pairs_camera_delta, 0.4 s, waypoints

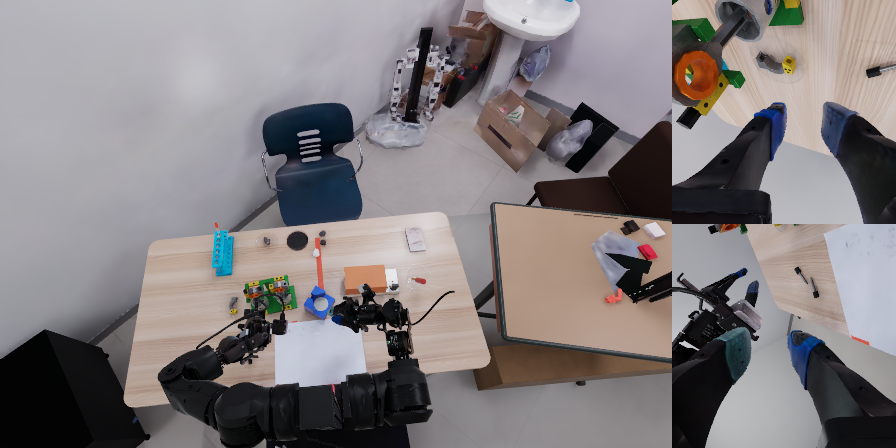R -13 274 1067, -89 14 44, 40 71 58, 24. L -266 305 1115, -33 10 94, -8 99 -14, 22. Camera 1251, -2 -50 -87

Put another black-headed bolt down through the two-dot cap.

R: position x=+0 y=+0 z=+0 grip=+1 | L: position x=-6 y=+54 z=+4 rotation rx=-3.3 ry=+5.5 rz=+23.9 grip=+1
